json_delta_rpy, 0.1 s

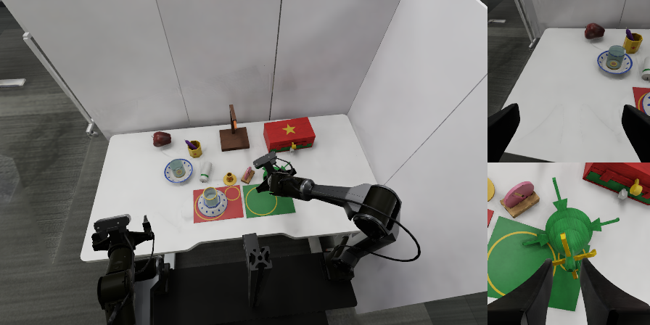R 281 -120 153, 55 -7 -83, 31 -91 28, 28. L 111 344 244, 83 22 -52, 19 -98 -10, 100. Camera -181 10 975, 55 -2 -84, -7 -100 -1

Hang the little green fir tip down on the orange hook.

{"right": {"position": {"x": 1.5, "y": -0.3, "z": -2.7}, "grip": 0.27}}
